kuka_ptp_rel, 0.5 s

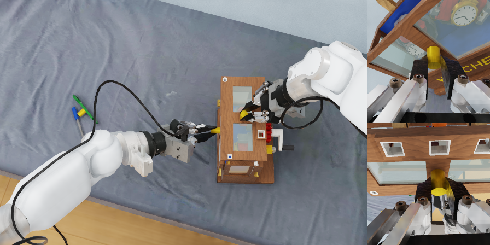R joints 34 75 -102 66 -117 5 47, 516 41 248, -13 48 -87, -97 -25 0, 16. L joints 45 -49 19 -73 17 -29 8, 498 101 144, 54 -76 -37, -69 -15 -71, 15. Camera 85 59 1417, 31 9 -95, 27 -96 0

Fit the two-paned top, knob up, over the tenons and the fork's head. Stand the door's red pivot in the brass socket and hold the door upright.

R: GRIP(0.0)
L: PTP_REL {A1 -0.05, A2 -0.48, A3 0.09, A4 0.98, A5 0.42, A6 -0.50, A7 -0.32}
L: GRIP(0.0)
